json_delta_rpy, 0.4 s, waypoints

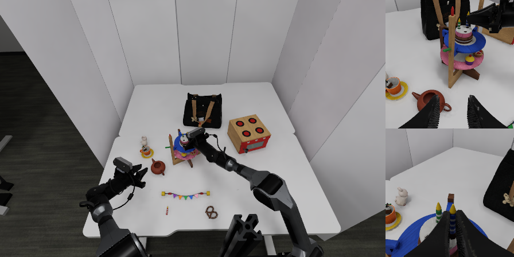R 522 113 217, 79 56 -26, 57 -82 0, 6. L 303 305 254, 77 -46 -44, -51 -86 -1, 27. Camera -129 78 961, 68 1 -73, 0 -100 -2

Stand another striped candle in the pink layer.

{"right": {"position": {"x": -1.7, "y": 1.4, "z": -9.9}, "rotation": {"roll": 0.2, "pitch": -0.3, "yaw": -0.4}, "grip": 0.00}, "left": {"position": {"x": -0.1, "y": 0.0, "z": 0.2}, "rotation": {"roll": 0.1, "pitch": 0.0, "yaw": 0.0}, "grip": 0.27}}
